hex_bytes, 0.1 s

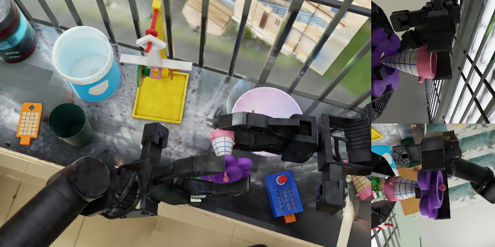R 66 702 201, -99 -7 13, 10 -97 24, 39. L 87 666 116, 84 -55 4, -55 -82 18, 86. Camera 891, 0 96 29, 100 0 0

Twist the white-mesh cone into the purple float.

8257FF7FE801806803FFF800800800800800800921
